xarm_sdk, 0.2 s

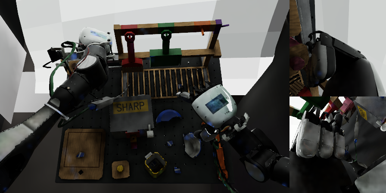R 441 -136 111, 0 79 -62, -79 -38 -48, 96, tips 43 142 76, 51 18 84, 28 80 14, 41 79 -2, 54 79 -14. L 618 138 92, -2 -23 -97, 100 3 -3, 56, tips 38 -115 76, 38 -33 79, 23 -73 15, 37 -72 0, 53 -72 -12. Camera 147 -12 851, 43 0 -90, -4 -100 -2
right.set_servo_cartesian([440.9, -135.7, 111.1, -142.0, 38.2, -38.2])
right.set_gripper_position(850)
right.move_thumb(42.8, 142.1, 75.9)
right.move_index(50.6, 18.4, 83.5)
right.move_middle(27.6, 79.9, 14.2)
right.move_ring(40.7, 78.9, -1.7)
right.move_little(54.2, 78.8, -14.0)
left.set_servo_cartesian([618.1, 137.7, 91.9, -178.3, 13.0, 92.2])
left.set_gripper_position(484)
left.move_thumb(37.7, -115.2, 75.8)
left.move_index(38.0, -33.0, 79.3)
left.move_middle(23.3, -72.7, 15.0)
left.move_ring(37.5, -72.4, 0.4)
left.move_little(52.6, -72.2, -12.1)

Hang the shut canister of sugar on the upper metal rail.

left.set_servo_cartesian([618.7, 141.1, 91.0, -178.9, 12.6, 91.6])
left.set_gripper_position(104)
